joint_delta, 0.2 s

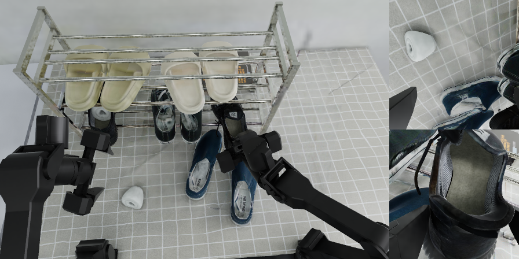R joints 40 71 42 -6 23 5, 317 -114 147, 83 19 -53, 31 -94 15, 60. L joints 2 63 74 -84 16 -72, 200 256 236, 30 -27 -92, 89 -26 36, 85. Camera -20 37 864, 47 -2 -88, -4 -100 0

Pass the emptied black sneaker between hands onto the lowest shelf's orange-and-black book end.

R405602603485487515460 L500500500500500500501
